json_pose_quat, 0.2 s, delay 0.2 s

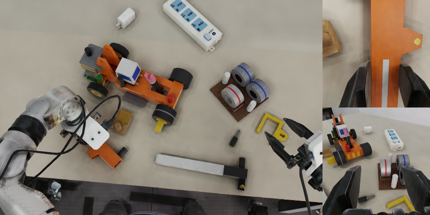R 306 -216 160, 68 71 -21, 72 -69 0, 47. L 259 198 19, -16 -22 -96, -83 56 1, 30. Camera 60 -6 935, 32 5 -95, 15 -99 0
{"right": {"position": [0.306, -0.216, 0.160], "rotation": [0.248, -0.714, -0.305, -0.579], "gripper": 0.047}, "left": {"position": [0.259, 0.198, 0.019], "rotation": [0.120, 0.464, -0.875, 0.059], "gripper": 0.030}}

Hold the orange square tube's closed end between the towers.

{"right": {"position": [0.308, -0.193, 0.174], "rotation": [0.264, -0.730, -0.324, -0.541], "gripper": 0.048}, "left": {"position": [0.259, 0.197, 0.031], "rotation": [0.116, 0.464, -0.876, 0.058], "gripper": 0.014}}
